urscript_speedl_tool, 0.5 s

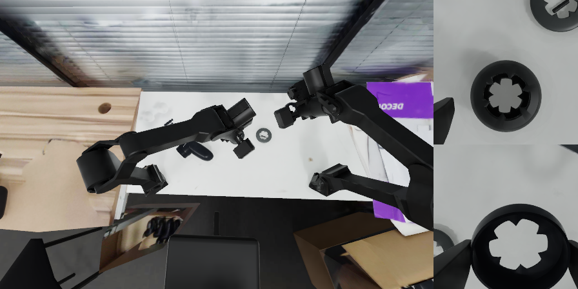R 247 618 274, -16 93 33, 91 0 42, 56. L 51 649 201, 34 92 19, 56 -4 -83, 81. Camera 723, -3 97 24, 100 3 0

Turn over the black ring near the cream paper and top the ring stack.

speedl(in_tool([0.020, -0.191, -0.091, 0.40, 0.82, -0.57]), a=5) # right
rq_move(119) # right
speedl(in_tool([-0.029, 0.089, -0.153, -0.60, 0.78, -0.97]), a=5) # left
rq_move(0) # left
